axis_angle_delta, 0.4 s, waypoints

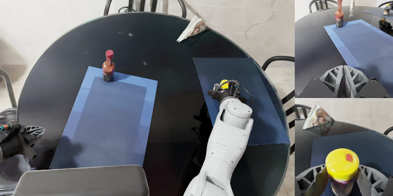R 578 -512 52, 85 -26 -46, -29 -96 0, 41. L 388 172 90, 62 -57 -54, -67 -74 0, 0. Camera -5 -20 863, 54 -17 -82, -10 -99 14

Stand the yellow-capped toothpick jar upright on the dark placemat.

right position: 0.0 -0.4 -1.0; rotation: -0.07 -0.99 -0.08 0.4; gripper: 7.5
left position: 0.0 0.0 0.0
